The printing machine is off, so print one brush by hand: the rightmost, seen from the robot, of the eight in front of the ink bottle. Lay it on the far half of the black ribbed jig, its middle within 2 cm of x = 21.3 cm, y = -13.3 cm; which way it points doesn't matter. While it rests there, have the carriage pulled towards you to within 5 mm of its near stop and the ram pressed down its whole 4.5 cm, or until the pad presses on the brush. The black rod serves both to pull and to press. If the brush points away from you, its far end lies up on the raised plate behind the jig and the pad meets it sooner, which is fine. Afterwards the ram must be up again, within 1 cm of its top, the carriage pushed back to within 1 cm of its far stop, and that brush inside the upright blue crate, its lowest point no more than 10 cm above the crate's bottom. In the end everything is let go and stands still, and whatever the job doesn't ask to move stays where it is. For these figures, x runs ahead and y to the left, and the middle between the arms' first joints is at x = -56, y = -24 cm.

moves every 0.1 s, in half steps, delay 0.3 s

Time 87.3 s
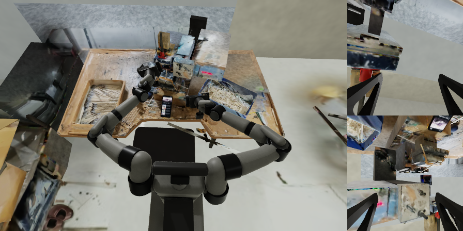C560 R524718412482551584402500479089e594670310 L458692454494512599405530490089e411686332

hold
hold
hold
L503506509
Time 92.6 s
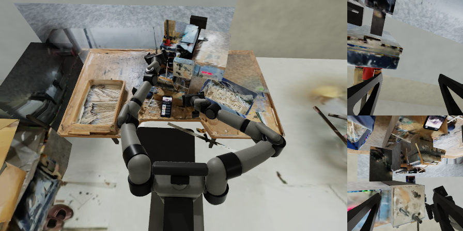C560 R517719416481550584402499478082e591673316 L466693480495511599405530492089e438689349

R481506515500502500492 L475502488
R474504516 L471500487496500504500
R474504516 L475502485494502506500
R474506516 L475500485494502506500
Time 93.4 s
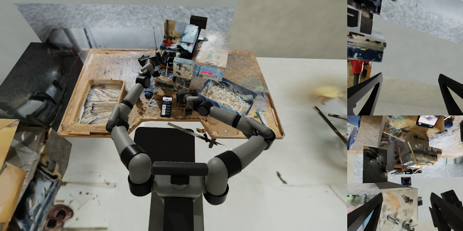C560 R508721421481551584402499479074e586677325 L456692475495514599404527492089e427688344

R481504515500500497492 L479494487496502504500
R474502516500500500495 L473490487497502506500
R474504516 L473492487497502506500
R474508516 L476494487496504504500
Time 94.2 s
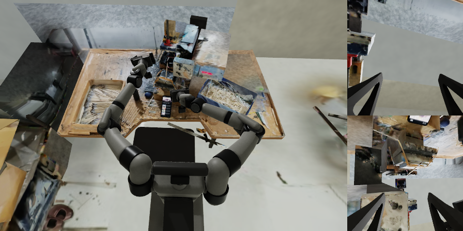C560 R498723427481551584402499479066e579681333 L446690470496520598403521492089e420683339

R483506514501500499492 L483496488496504504500
R478506515 L475494485496504504500
R476504515 L472490485496502504500
R474504516 L473492487496502504500
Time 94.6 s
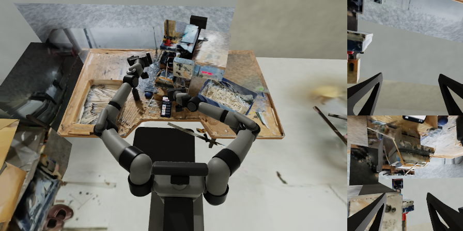C560 R494724429481550584402500478058e575683336 L443689468496521598402518492089e417681337

R477506516 L479494487497504506500
R476506515 L479494487497504506500
R483504511 L485496490
R484502515500504500493 L494496494
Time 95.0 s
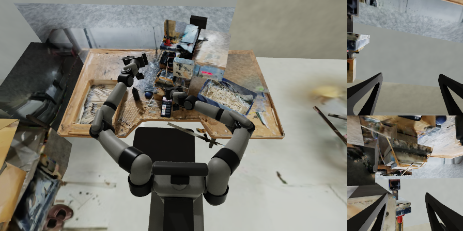C560 R489725432481550584402500478058e571685339 L437688466497524597401515493089e415678334

R485506519501508499493 L503500497
R478506521501508499500 L506502497
R474508519500506500500 L506502497
R477504519501506501500 L506502497
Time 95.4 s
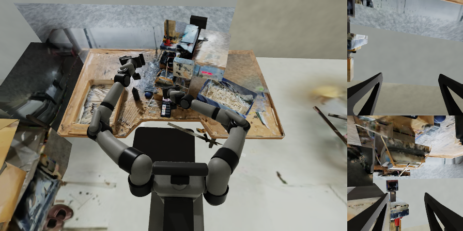C560 R486725435484550585402500481051e566686341 L434687465496525597401513493089e414677333

R485502517503506500500 L506502497
R488502517503510500492
R491502520504514502492
R488502520503512503500
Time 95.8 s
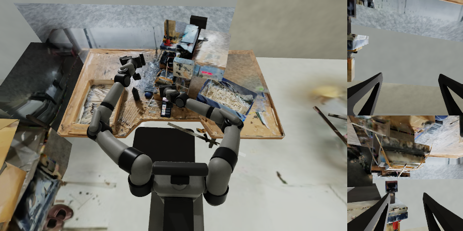C560 R481727438487550586401501484051e560689344 L435687465497525597401513494089e414677333

R488504517503512503500
R493502518503512500500
R490502515503510500500
R493500513501508501500
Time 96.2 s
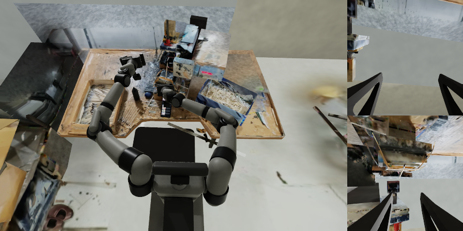C560 R480728442494548588400501493043e555691346 L435687464497525597401513494089e414677333

R495500513503508503493
R498500513501508501493
R498502513501508501500
R497500511501508501500
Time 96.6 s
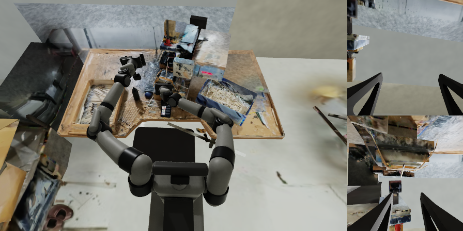C560 R478728444499547588400501498040e551692347 L435687464497525597401513494089e414677333

R497502511501508501500
R497502511503506500500
R497500511503506500500
R498502510501508501500
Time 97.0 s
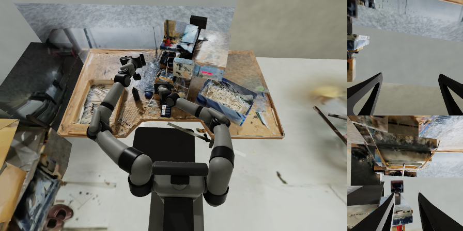C560 R477729446503546589400501503036e548693348 L435687464497525597401513494089e414677333

R497502508501508501500
R496500510501508501500
R497500511501508501500
R497500511503508503500
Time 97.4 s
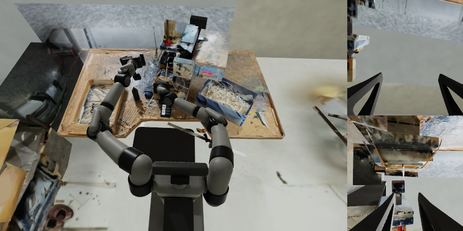C560 R476729448507545589400501507036e544694348 L435687464497525597401513494089e414677333

R500502506
hold
R503500503
R503498503
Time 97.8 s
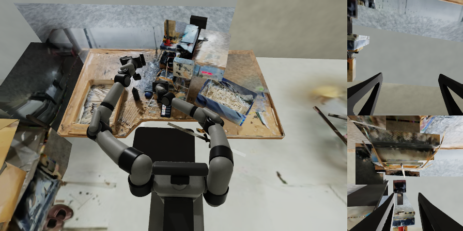C560 R475729449510545589401501510036e541694348 L435687464497525597401513494089e414677333

R504498502
hold
hold
hold
R508520517501494499500
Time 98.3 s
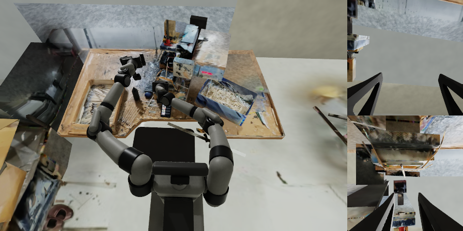C560 R476729449510544589401500511036e541695349 L435687464497525597401513494089e414677333

R513538531504490499500
R514538523501494499500
R509534519500494500493
R501526521503490500493
R504524521503490500500
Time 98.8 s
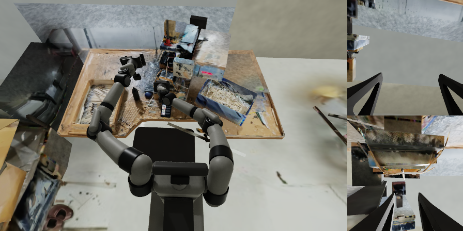C560 R479735454509543590400501509036e540696349 L435687464497525597401513494089e414677333

R505526517
R501518516
R493510513
R491508508
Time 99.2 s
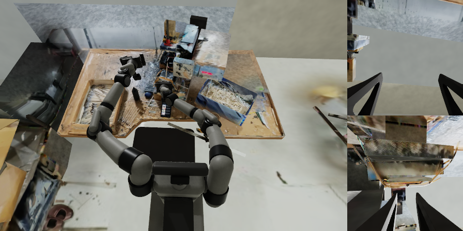C560 R481739458503541591400502503029e538698349 L435687464497525597401513494089e414677333

R494508508
R497508511
R497508511
R500500500
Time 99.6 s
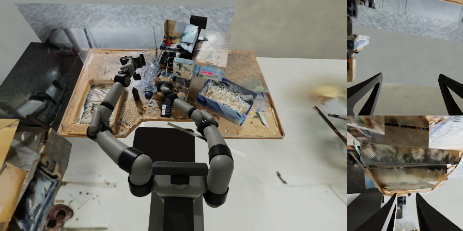C560 R480741460503541591400501503029e535698349 L435687464497525597401513494089e414677333

R500500500
R511500497
R509502495
R500500494e508500500
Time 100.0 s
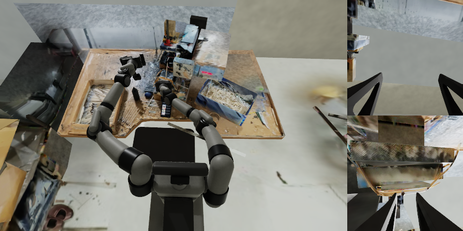C560 R478740461502541591400500502030e534699349 L435687464497525597401513494089e414677333

R496502496
R493502496
R496502496
R496502496
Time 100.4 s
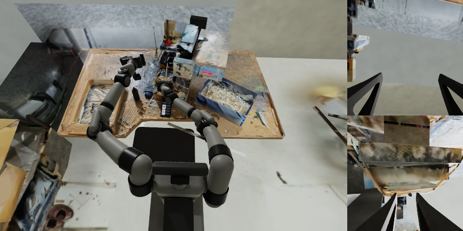C560 R480740461503541591400500503030e535699349 L435687464497525597401513494089e414677333

R497502497
hold
hold
R499502496501500499486
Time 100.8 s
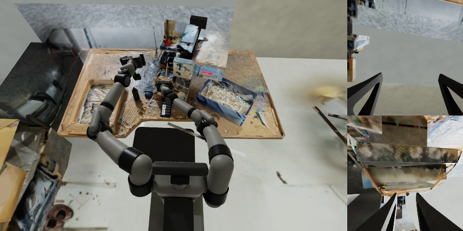C560 R479740460502541591400500503030e535699349 L435687464497525597401513494089e414677333

R499502493500500500486
R499504496500500500491
R501506499
R503504500500500500486
R501502501501500501487
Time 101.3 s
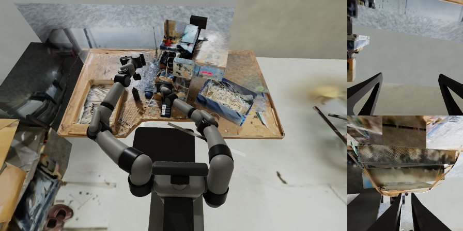C560 R479741459502541591400501502015e536699349 L435687464497525597401513494089e414677333

hold
hold
hold
hold
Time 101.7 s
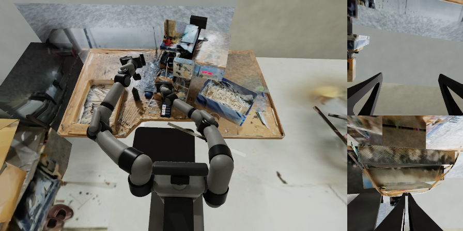C560 R479741459502541591400501502004e536699349 L435687464497525597401513494089e414677333

hold
hold
hold
R500484483
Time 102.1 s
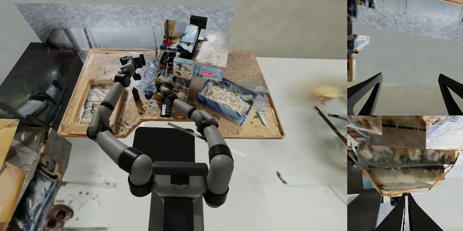C560 R479741459502541591400500502004e538699348 L435687464497525597401513494089e414677333

R498466466
R500470445
R501474435
R502488429
R508494459
R514492459
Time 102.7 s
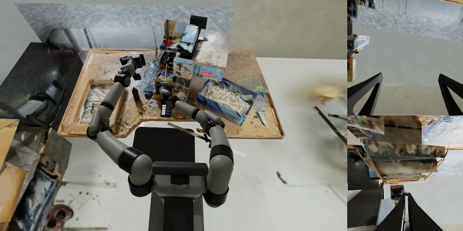C560 R478736449501540591400500501004e546698348 L435687464497525597401513494089e414677333

R518488444
R514492445
R538494461494506500497
R560494467492512500497
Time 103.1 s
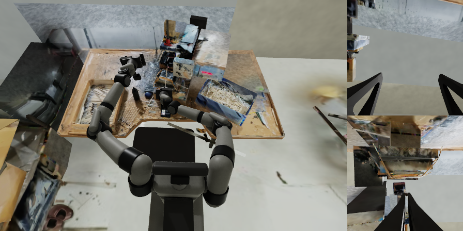C560 R480735438502541591400500502004e555697345 L435687464497525597401513494089e414677333

R550496477494510500497
R553502488494508500497
R564506492491510503497
R576504496490512501497
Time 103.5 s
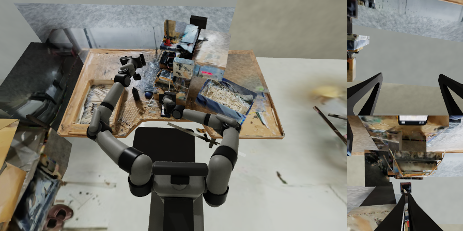C560 R488735431506544590400500507004e564695342 L435687464497525597401513494089e414677333

R579502499492512500497
R575496500493510501497
R574494499493510501497
R545496501496506501497
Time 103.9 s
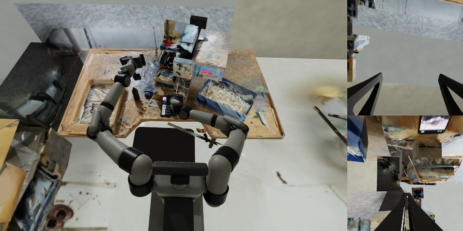C560 R501738430511550586401500513004e571693339 L435687464497525597401513494089e414677333

R544496500496504501497
R554498498491506503497
R576500499490510501497
R551494501497506500497
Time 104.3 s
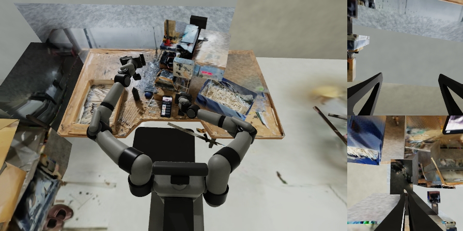C560 R513739429515554583402499518004e577691334 L435687464497525597401513494089e414677333

R542496498496504501497
R548500498493506501497
R572500500493510501497
R548496501496506501497
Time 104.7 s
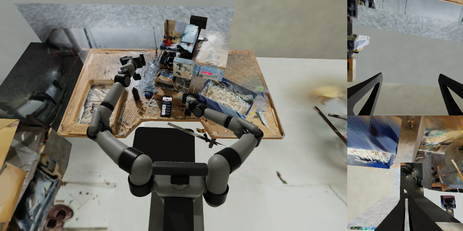C560 R525740429519558579403499524004e582688331 L435687464497525597401513494089e414677333

R547500502494506500497
R555506505491506503497
R576506507491510503497
R555502505494508500497
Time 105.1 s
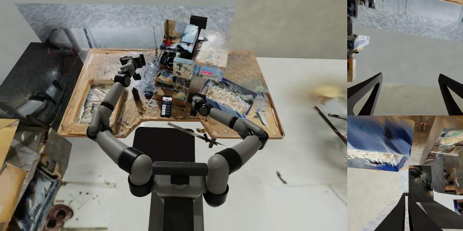C560 R535741429522562575404500528004e586686327 L435687464497525597401513494089e414677333

R544508505494506500497
R549512508493504504497
R570514510493506504497
R551510504496506501497
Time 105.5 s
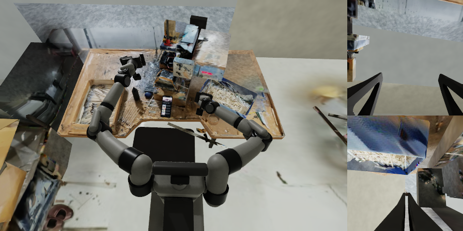C560 R546743430525565571406500533004e588685325 L435687464497525597401513494089e414677333

R545514504494504503497
R551518510493504504497
R570522513491508503497
R545514507494506503497
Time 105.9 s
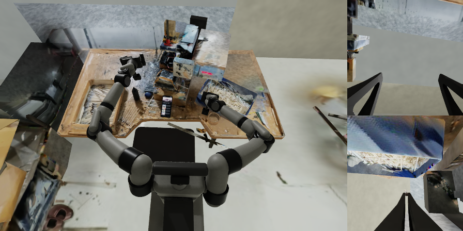C560 R557746431526568568407500536004e589685324 L435687464497525597401513494089e414677333

R539516507494504503497
R548520512493504504497
R563522514493506504497
R538516508496504504497
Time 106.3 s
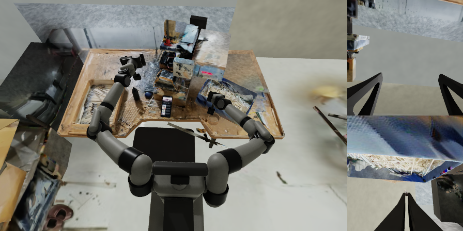C560 R568750433528571564408500539004e589686324 L435687464497525597401513494089e414677333

R524512508496502504497
R520510509
R527508511496502501497
R522510506
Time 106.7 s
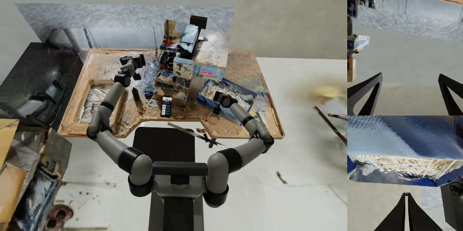C560 R578754435528574560410500543004e589687324 L435687464497525597401513494089e414677333

R513506507497502503497
R507504507
R508502506
R508502506
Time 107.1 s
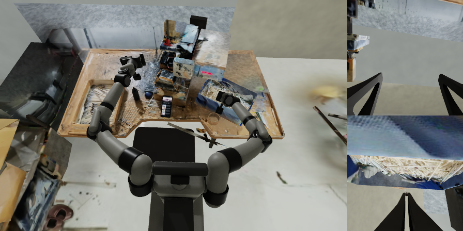C560 R584756436529576558410500545004e588688326 L435687464497525597401513494089e414677333

R508502506497500500497
R508502506
R503500506
R498498504
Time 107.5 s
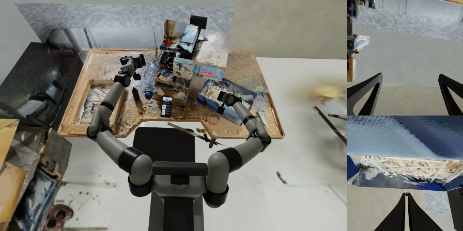C560 R587757436529577557411500545004e588689326 L435687464497525597401513494089e414677333

R496496504
R494496503
R494496503
R497496503
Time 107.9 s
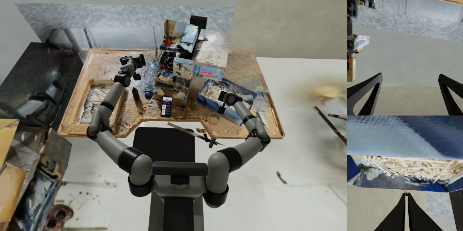C560 R588758437529577557411500545004e587689327 L435687464497525597401513494089e414677333

R497496503
hold
hold
hold
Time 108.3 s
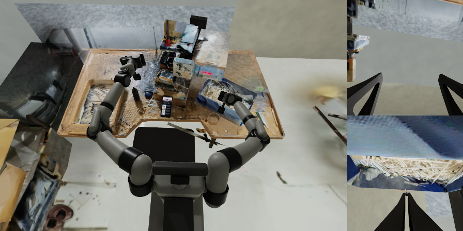C560 R587758437529577557411500545004e587690327 L435687464497525597401513494089e414677333

R506522506
R508540512
R501542507
R496540504
R498528510
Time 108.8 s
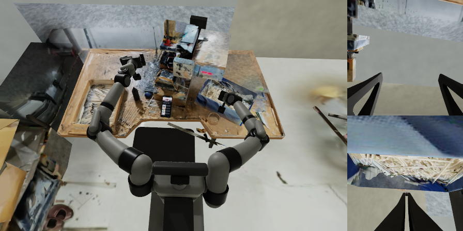C560 R589760439530576557411501545004e586691328 L435687464497525597401513494089e414677333

R501524510
R498524504
R497520503
R498516504
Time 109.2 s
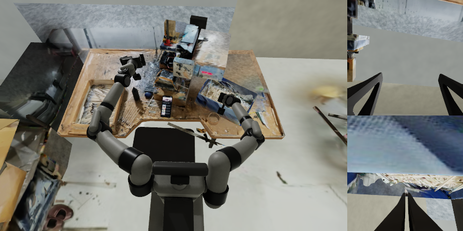C560 R589766440529577557411501545004e584695331 L435687464497525597401513494089e414677333

R498512504
R497514503
R499516501
R499512501
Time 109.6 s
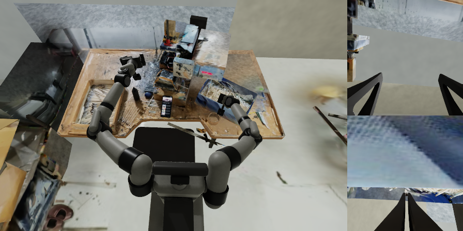C560 R589770440529577556411501545004e583697332 L435687464497525597401513494089e414677333

R499506501
hold
hold
hold
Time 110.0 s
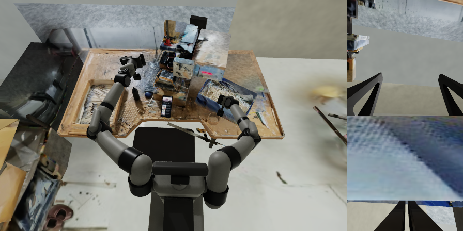C560 R589772440529578556411501545004e582698332 L435687464497525597401513494089e414677333

hold
hold
hold
hold
R499500501500500500514
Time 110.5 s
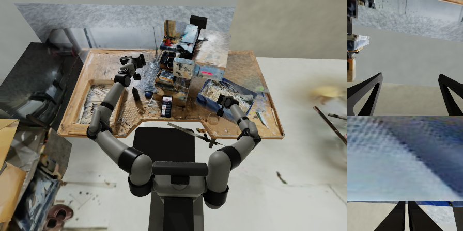C560 R589772440529577557411501545004e582698332 L435687464497525597401513494089e414677333

R500500500500500500513
R500500500500500500511
hold
hold
hold
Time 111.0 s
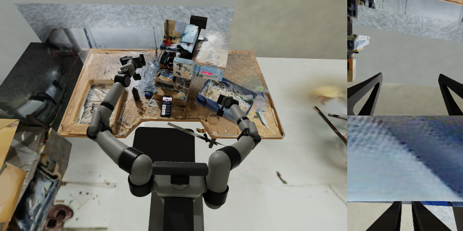C560 R589772440529577557411500545016e582698332 L435687464497525597401513494089e414677333

R499480499500500500520
R497462494500500500520
R493438484500500500537
R489422477500500500527
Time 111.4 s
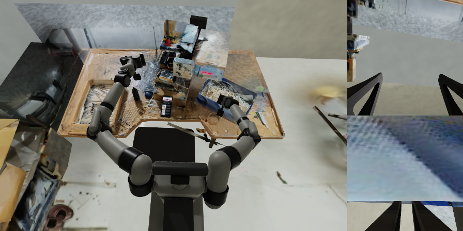C560 R589772440529577557411500545024e583697331 L435687464497525597401513494089e414677333

R485414464499500499540
R487410457499500499531
R494444473501502499519
R507478490500502497505
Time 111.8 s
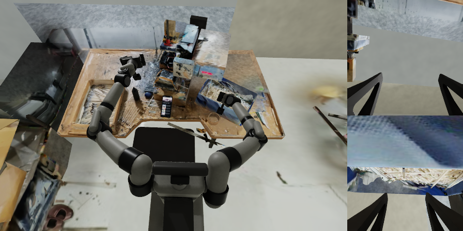C560 R585758436528578557411499545071e587690327 L435687464497525597401513494089e414677333

R504508493
R500512492
R497510491
R497510491
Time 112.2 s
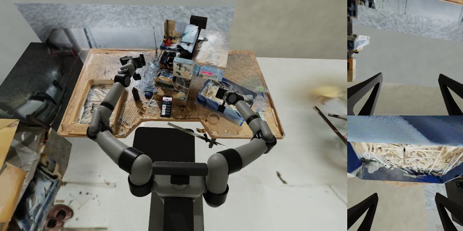C560 R585749434529576558411499545089e590684323 L435687464497525597401513494089e414677333

R497506494
hold
hold
hold
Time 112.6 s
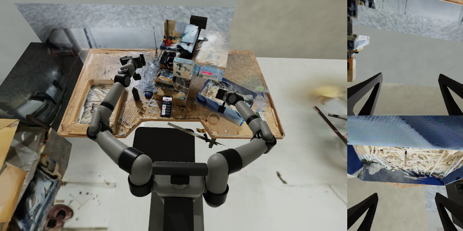C560 R585750433529577557411500545089e590684323 L435687464497525597401513494089e414677333

hold
hold
hold
hold
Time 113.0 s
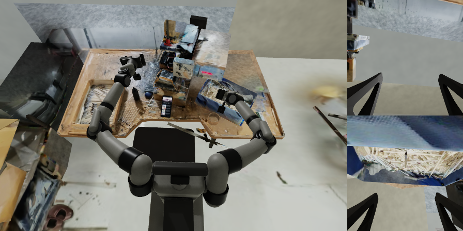C560 R585750433529577557411500545089e590684323 L435687464497525597401513494089e414677333

hold
hold
hold
hold
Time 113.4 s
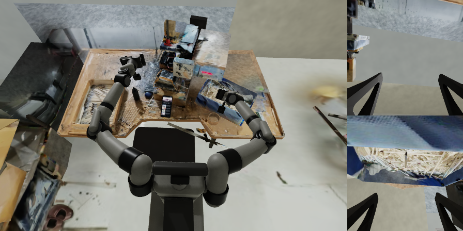C560 R585750433529577557411500545089e590684323 L435687464497525597401513494089e414677333

hold
hold
